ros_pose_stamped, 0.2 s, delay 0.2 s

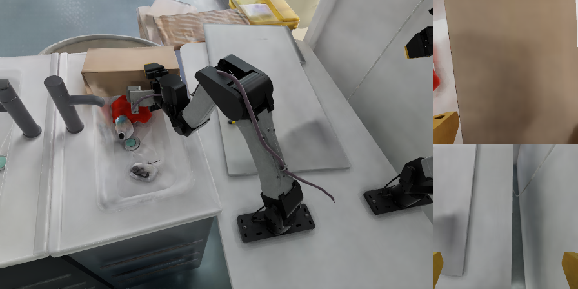R 275 -240 310, 45 1 -89, 1 -100 -1, 94. L 498 474 82, 91 39 -14, 18 -5 98, 81. Camera -171 467 663, 55 -22 -81, -22 -97 11
right_pose: {position: {x: 0.2745, y: -0.2396, z: 0.3096}, orientation: {x: -0.972, y: -0.001, z: -0.233, w: 0.006}}
right_gripper: {position: 0.0938}
left_pose: {position: {x: 0.4978, y: 0.4743, z: 0.0824}, orientation: {x: 0.454, y: 0.605, z: 0.565, w: 0.328}}
left_gripper: {position: 0.0814}

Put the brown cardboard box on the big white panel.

right_pose: {position: {x: 0.2746, y: -0.2395, z: 0.3098}, orientation: {x: -0.972, y: -0.002, z: -0.234, w: 0.006}}
right_gripper: {position: 0.0940}
left_pose: {position: {x: 0.4904, y: 0.4716, z: 0.1323}, orientation: {x: 0.456, y: 0.609, z: 0.560, w: 0.328}}
left_gripper: {position: 0.0406}
